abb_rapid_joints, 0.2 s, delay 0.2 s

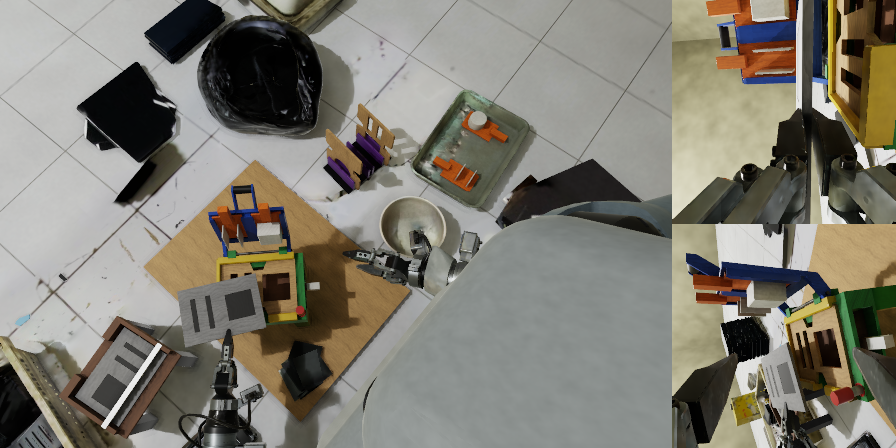R joints -116 34 3 127 113 28 -15, 243 -136 303, 83 38 -40, -37 -17 -91, 78. L joints 57 -35 42 -78 56 2 -57, 344 141 224, 66 -75 -1, 4 4 -100, 6. Camera 123 51 1200, 21 -23 -95, -75 -67 0
T_ROB_R: MoveAbsJ [-116.0,34.1,2.5,126.9,113.5,27.7,-15.2], vmax, fine, tool0;
T_ROB_R: g_MoveTo 77.6;
T_ROB_L: MoveAbsJ [57.1,-35.0,42.5,-78.2,55.7,1.8,-57.5], vmax, fine, tool0;
T_ROB_L: g_MoveTo 5.9;

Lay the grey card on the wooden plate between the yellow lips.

T_ROB_R: g_MoveTo 78.0;
T_ROB_L: MoveAbsJ [52.1,-38.3,42.2,-75.5,62.1,-5.4,-54.0], vmax, fine, tool0;
T_ROB_L: g_MoveTo 0.0;
